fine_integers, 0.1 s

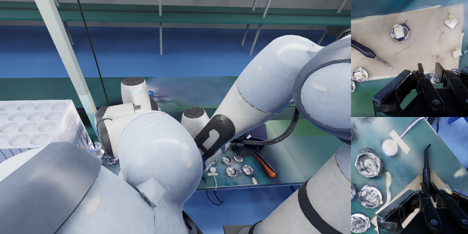R 299 -100 17, -7 -8 -99, -78 62 0, 16. L 369 122 103, 0 1 -100, 3 100 1, 30. Camera -87 10 742, 71 -4 -70, -2 -100 4
29906,-10038,1653,13269,-27415,627,1569,36899,12178,10321,518,31365,95,2960

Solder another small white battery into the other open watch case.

29901,-10041,1651,13268,-27414,627,353,37018,12038,10348,578,31380,63,3022
